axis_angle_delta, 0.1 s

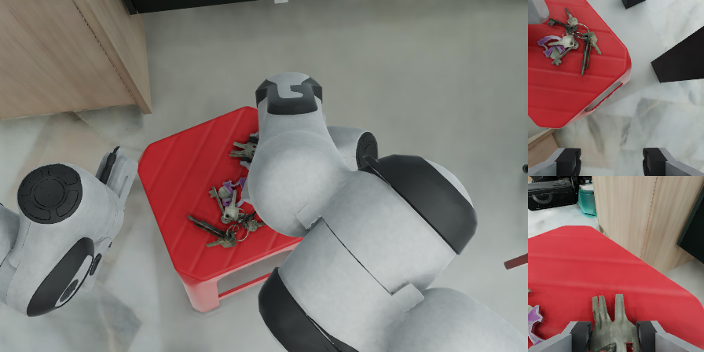R 497 36 24, 29 61 -74, 90 -44 -2, 32. L 361 265 198, 0 0 -100, -90 43 0, 43. Camera 210 48 1157, 20 -3 -98, -13 -99 0

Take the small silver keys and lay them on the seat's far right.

right position: 0.5 0.2 -0.6; rotation: -0.89 0.11 0.44 2.2; gripper: 2.6
left gripper: 4.4
